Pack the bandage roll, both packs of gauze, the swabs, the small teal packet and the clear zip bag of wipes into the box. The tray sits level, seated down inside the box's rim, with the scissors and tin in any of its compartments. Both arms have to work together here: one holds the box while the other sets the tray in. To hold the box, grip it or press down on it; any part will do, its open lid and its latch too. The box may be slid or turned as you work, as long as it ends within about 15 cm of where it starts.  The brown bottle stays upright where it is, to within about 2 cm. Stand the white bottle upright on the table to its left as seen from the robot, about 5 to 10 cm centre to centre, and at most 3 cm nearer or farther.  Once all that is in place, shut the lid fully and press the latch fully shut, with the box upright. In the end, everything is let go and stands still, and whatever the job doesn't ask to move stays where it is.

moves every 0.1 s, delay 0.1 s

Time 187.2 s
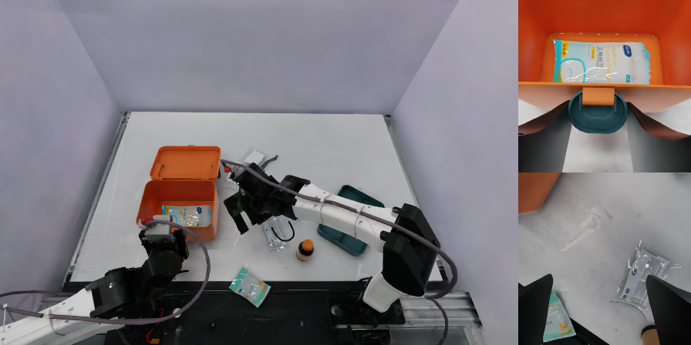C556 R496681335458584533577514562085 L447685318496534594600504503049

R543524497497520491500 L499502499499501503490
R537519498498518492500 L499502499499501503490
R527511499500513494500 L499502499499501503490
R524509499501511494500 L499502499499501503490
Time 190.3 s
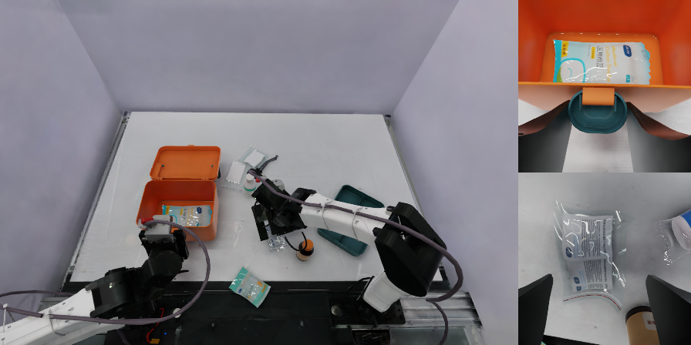C556 R517699335484592536594503533085 L447685318496534594600504503049

R493514505 L499502499
R493514504 L499502499
R495515503 L499502499
R496517502 L499502499
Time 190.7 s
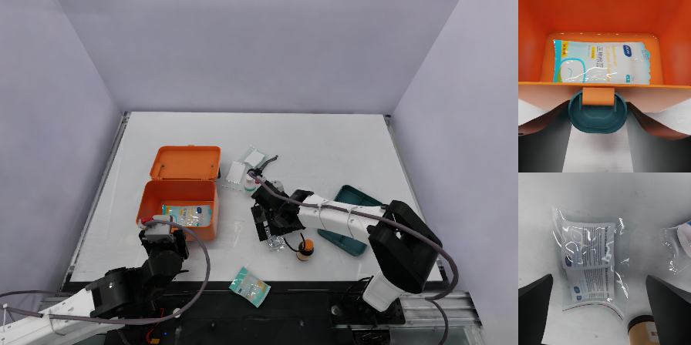C556 R516702335484592537594503533085 L447685318496534594600504503049

R496513502 L499502499499501503490
R495511502 L499502499
R495510502 L499502499499501503490
R496509502 L499502499
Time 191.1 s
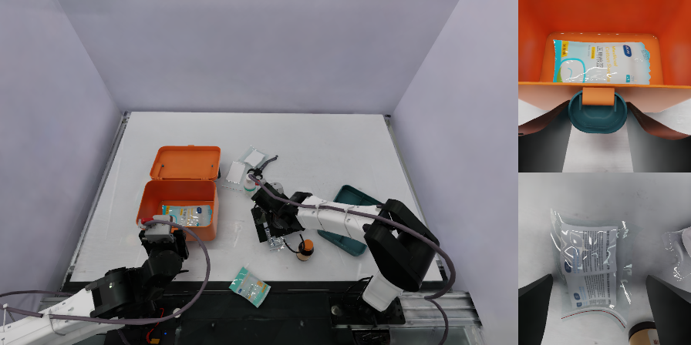C556 R516704335484592537594503533086 L447685318496534594600504503049

R496509501 L499502499
R496508501 L499502499
R496508501 L499502499
R497508501 L499502499499501503490
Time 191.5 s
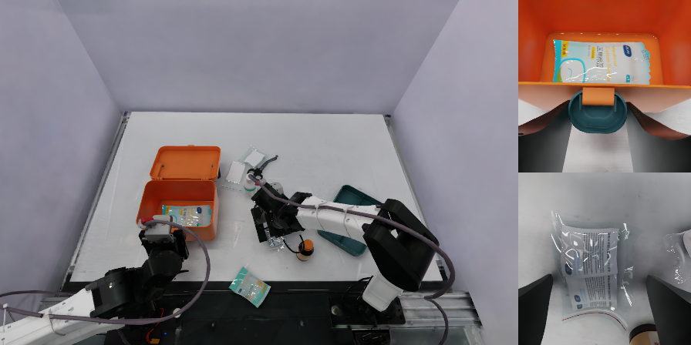C556 R516704335484591537594504533086 L447685318496534594600504503049

R497508500 L499502499
R499507499499498500470 L499502499499501503490
R499507499499498499470 L499502499
R500507498499498499478 L499502499499501503490
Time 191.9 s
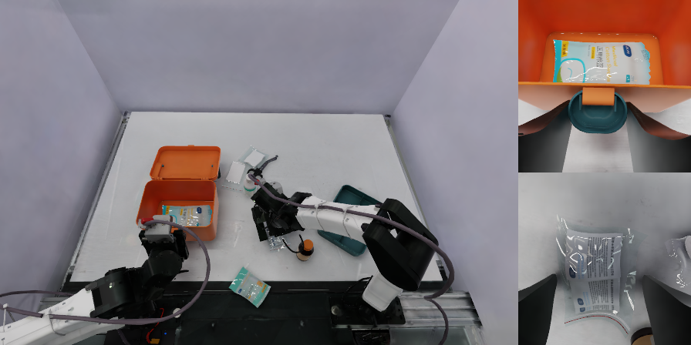C556 R515704336482591538594504533073 L447685318496534594600504503049

R500507497498498499488 L499502499
R500507497498499499488 L499502499
R500507497498499499488 L499502499
R500507497 L499502499
R500507497 L499502499
R500507497 L499502499
R500507497 L499502499
R500507497 L499502499499501503490
R500507497 L498502499499501503490
R500507497 L499502499
R500507497 L499502499499501503490
R498491498499498500490 L499502499499501503490
R495475498499497500490 L499502499
R481457500501491503490 L499502499499501503490
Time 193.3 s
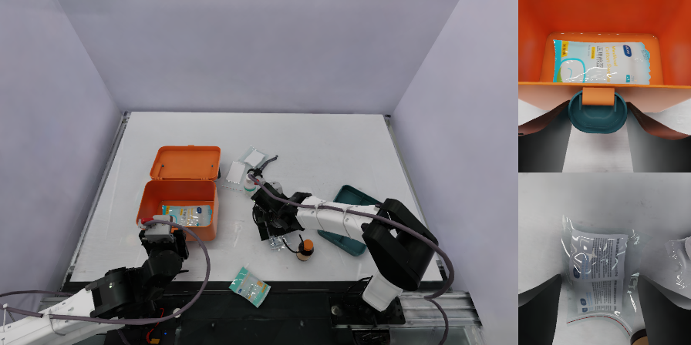C556 R515704336483591538594504534068 L447685318496534594600504503049

R466440503503485506490 L499502499
R453430506506480510490 L499502499
R448427504508476511490 L499502499
R449429500507475511490 L499502499
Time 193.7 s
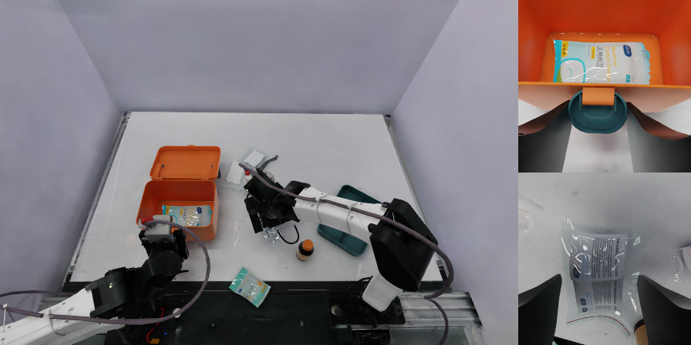C556 R506692339475589539590507543068 L447685318496534594600504503049

R450430499507474511490 L499502499
R450433499507474511490 L499502499
R449438499507474510490 L499502499499501503490
R449449498506474509490 L499502499499501503490
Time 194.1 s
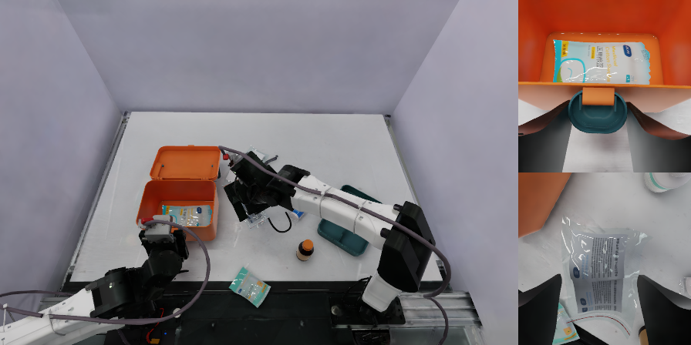C556 R491671341456581539578513562068 L447685318496534594600504503049

R449456497507473509490 L499502499
R450464496507474510490 L499502499
R450468496508474511490 L499502499
R460474495506479510490 L499502499
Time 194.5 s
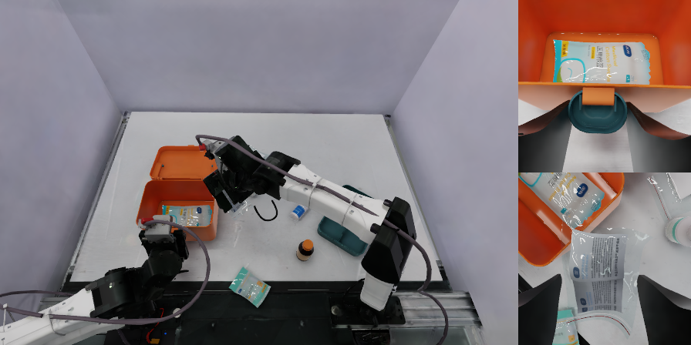C556 R478661342443575533562513577068 L447685318496534594600504503049

R456474497508479513490 L499502499
R451472499509478515490 L499502499
R457471499509481514490 L499502499
R451470499510479516490 L499502499
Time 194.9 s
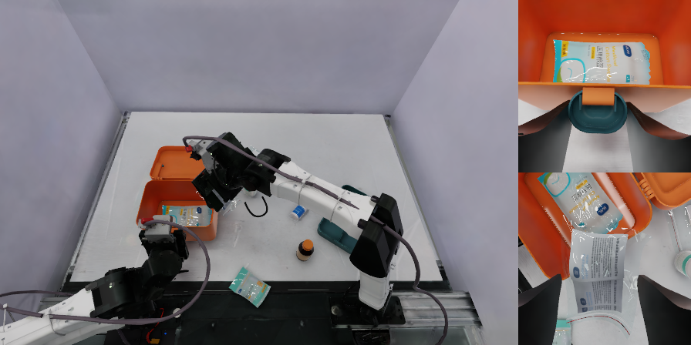C556 R469660343434570526548514586068 L447685318496534594600504503049

R448470498511478518490 L499502499
R440469500512474520490 L499502499
R436471500513472521490 L499502499
R441479498513470519490 L499502499
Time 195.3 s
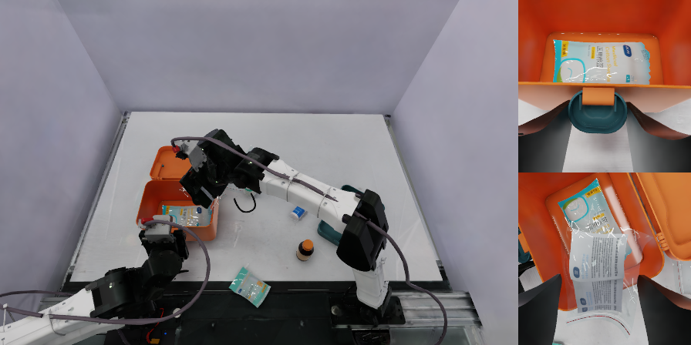C556 R458659344424562518532513594068 L447685318496534594600504503049

R449485496513468517490 L499502499
R463498493510473511490 L499502499
R475507492508477506490 L499502499
R483515490507482501490 L499502499
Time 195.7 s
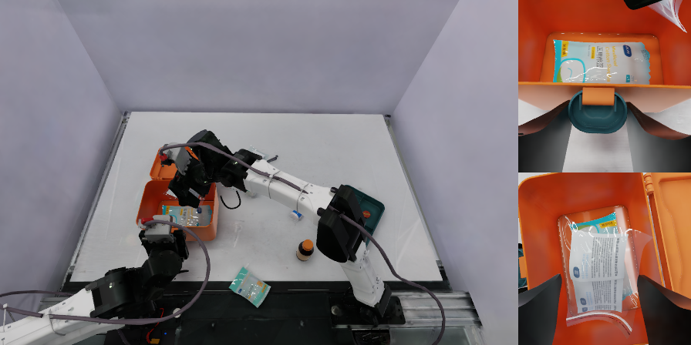C556 R447664344417556503509508599068 L447685318496534594600504503049

R487519492506486498490 L499502499
R489522492504490495490 L499502499
R491525493503493493490 L499502499499501503490
R492527492502494492490 L499502499
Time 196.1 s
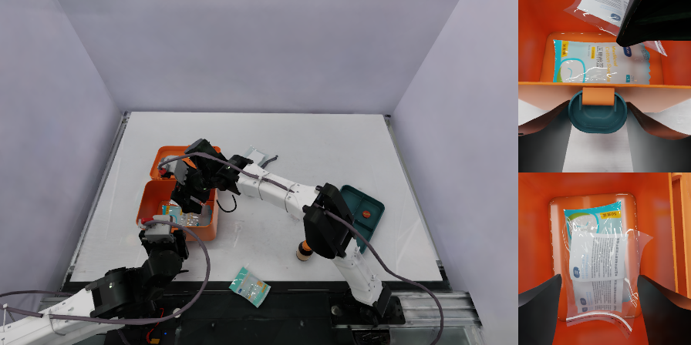C556 R446677344421561497501506600068 L447685318496534594600504503049

R492529492503495491490 L499502499
R492523492503496492490 L499502499
R493517494503496494490 L499502499
R493510494503496497490 L499502499
